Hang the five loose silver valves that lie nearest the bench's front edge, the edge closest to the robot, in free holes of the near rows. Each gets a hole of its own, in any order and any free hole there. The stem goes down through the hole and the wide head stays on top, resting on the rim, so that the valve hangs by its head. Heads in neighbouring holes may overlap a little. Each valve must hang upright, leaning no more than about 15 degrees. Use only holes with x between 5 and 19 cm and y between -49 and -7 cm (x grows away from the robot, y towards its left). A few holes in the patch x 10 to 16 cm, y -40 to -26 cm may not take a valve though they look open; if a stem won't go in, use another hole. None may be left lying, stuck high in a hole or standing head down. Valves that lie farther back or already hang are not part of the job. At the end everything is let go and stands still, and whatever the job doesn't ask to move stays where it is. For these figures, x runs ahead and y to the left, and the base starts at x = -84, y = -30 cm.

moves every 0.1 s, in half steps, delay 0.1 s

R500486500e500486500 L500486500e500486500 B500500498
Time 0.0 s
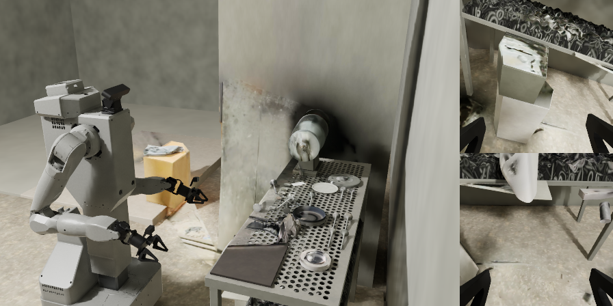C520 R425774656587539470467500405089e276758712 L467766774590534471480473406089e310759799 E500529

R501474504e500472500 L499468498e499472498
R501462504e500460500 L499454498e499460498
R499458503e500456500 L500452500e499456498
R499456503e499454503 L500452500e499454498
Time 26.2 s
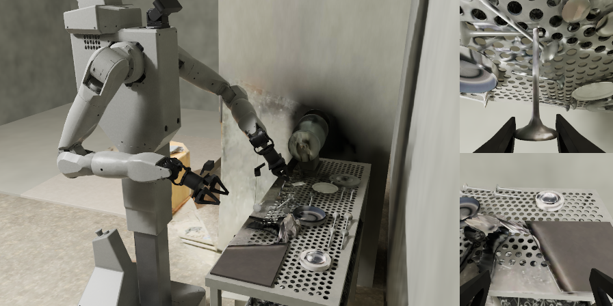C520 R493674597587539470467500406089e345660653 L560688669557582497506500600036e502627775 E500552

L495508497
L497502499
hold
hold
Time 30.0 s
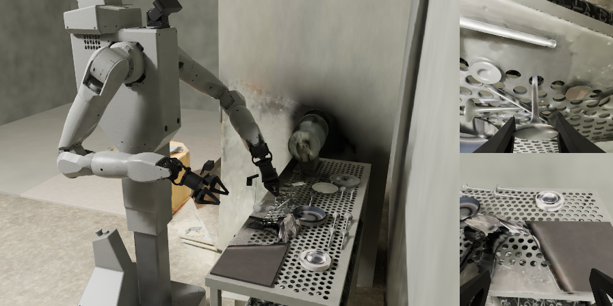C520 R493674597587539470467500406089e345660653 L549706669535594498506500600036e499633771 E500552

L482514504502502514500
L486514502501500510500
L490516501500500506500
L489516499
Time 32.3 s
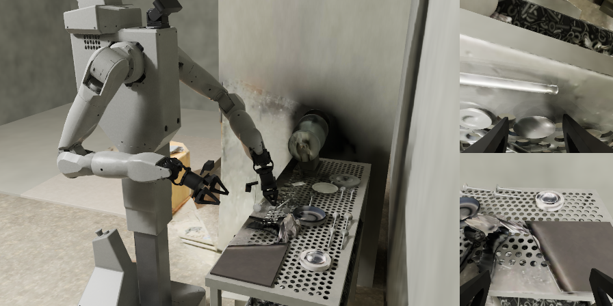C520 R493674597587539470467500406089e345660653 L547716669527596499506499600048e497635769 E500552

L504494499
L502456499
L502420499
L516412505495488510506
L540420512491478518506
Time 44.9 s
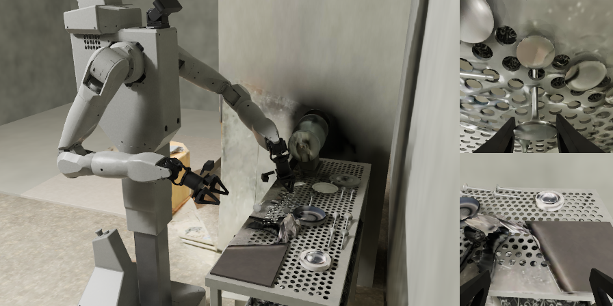C520 R493674597587539470467500406089e345660653 L565708682528596503490500599036e504626774 E500552

L494512500
L494510500
L496512499
L496516499
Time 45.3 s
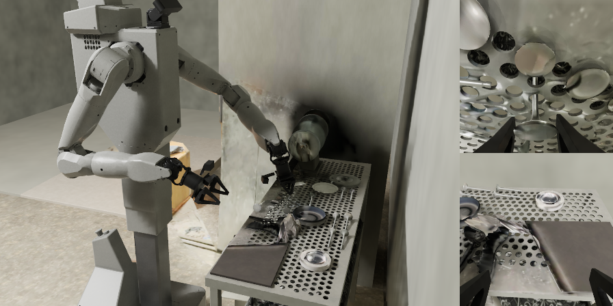C520 R493674597587539470467500406089e345660653 L565711682528596503489501599036e503627773 E500552

L496518499
L496516499
L497510499
L497504499
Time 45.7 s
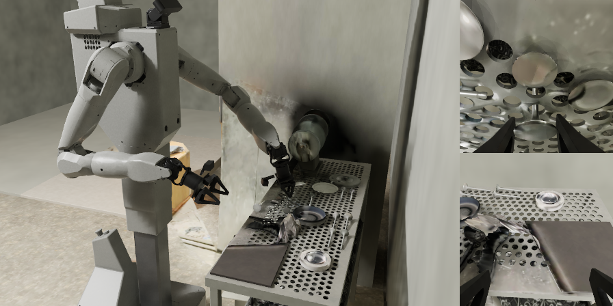C520 R493674597587539470467500406089e345660653 L565713682527596502489501599036e503627773 E500552

L496502499
hold
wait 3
L497498499501502502514
L497498499501502502513
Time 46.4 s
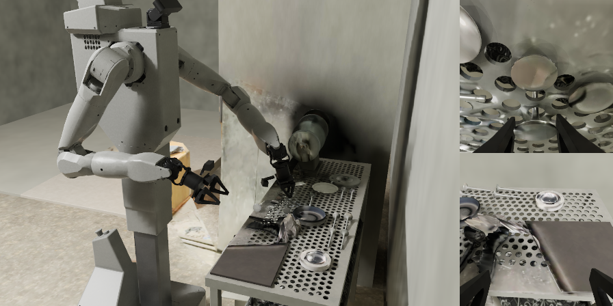C520 R493674597587539470467500406089e345660653 L565714682527596502490500600040e503628773 E500552

L500498500500500500509
L502496499
L503496501
L503496501
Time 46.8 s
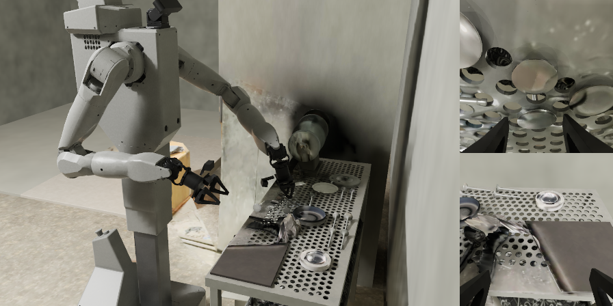C520 R493674597587539470467500406089e345660653 L564714682527596502491500600048e503628773 E500552

L503458501
L503418501500498500500
L515410499494484506500
L539418504488470508500
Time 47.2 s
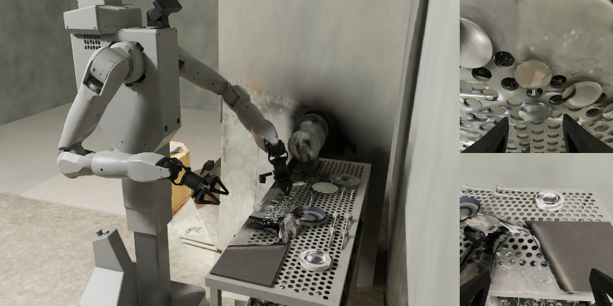C520 R493674597587539470467500406089e345660653 L563705681523597502487501599048e503626774 E500552

L541450510489464510500
L534474514491466511500
L529486512492466513500
L527488506490466514500
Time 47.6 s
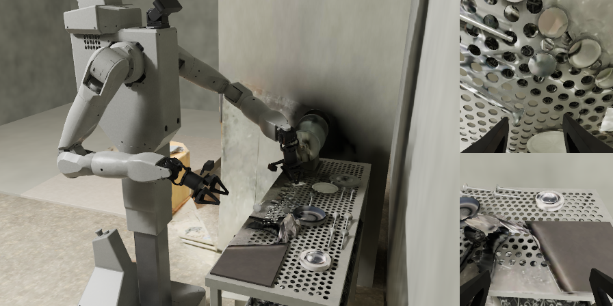C520 R493674597587539470467500406089e345660653 L570697683517599500465506594048e505624774 E500552

L525490500488466514500
L525492500488466514500
L525494505490466514500
L525492505490466514500
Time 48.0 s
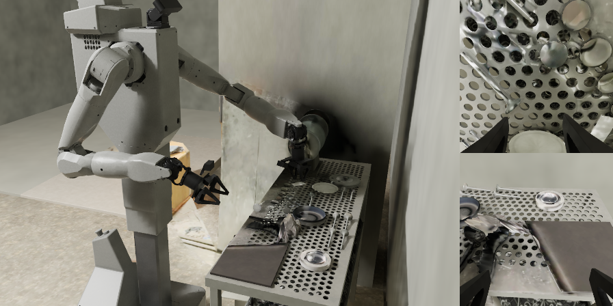C520 R493674597587539470467500406089e345660653 L576695684508600495443509582048e505625771 E500552

L524492503490464514500
L526492502490464514500
L526492502490466514500
L526492502490466514500
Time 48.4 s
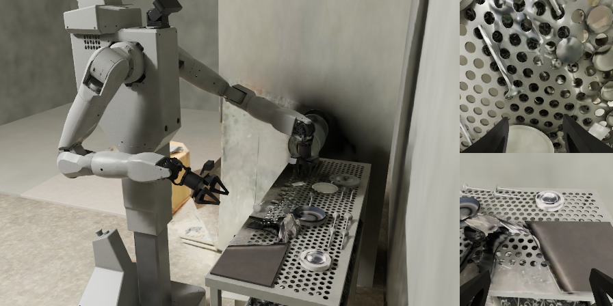C520 R493674597587539470467500406089e345660653 L582694685500599487421508561048e506626767 E500552

L526494502487466513500e495512478
L525496500488466514500e494512477
L518508498488466516500
L518512496490466516500
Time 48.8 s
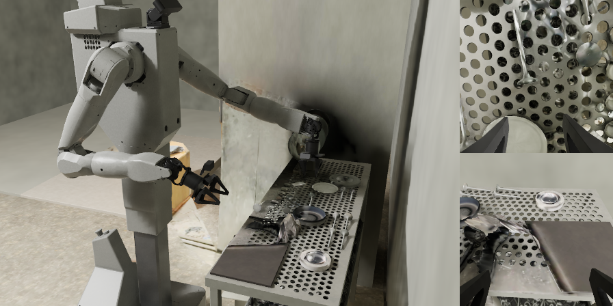C520 R493674597587539470467500406089e345660653 L588692686496598479410505542048e506627764 E500552

L512518492492478509500
L506520492497490503500
L497520490
L496516489
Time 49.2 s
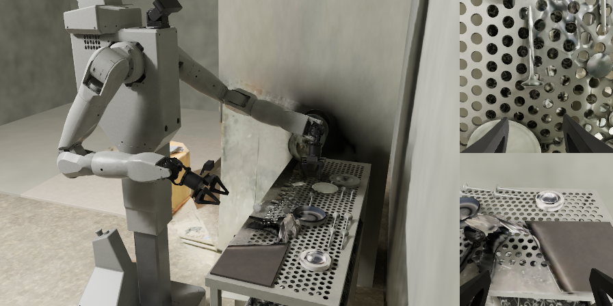C520 R493674597587539470467500406089e345660653 L590696686493597475405501530048e505629760 E500552

L499512492498498501500
L500510494498496501500
L500512494
L500512494499498503500
